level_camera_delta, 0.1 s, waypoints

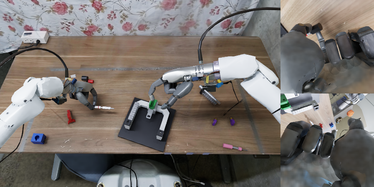R 64 598 354, -47 68 -57, 62 -21 -76, 39, tips -54 -129 240, -52 -178 240, -18 -133 139, 0 -134 138, 15 -145 126. L -209 802 452, 23 88 -42, -6 44 89, 13, tips -57 152 215, -59 175 217, -27 150 121, -12 153 121, 8 162 108. Camera 866, 0 84 55, 100 0 0

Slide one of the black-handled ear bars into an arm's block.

R461499479501490500503t500499500i500501500l500500500 L510501492491509500487r500500500
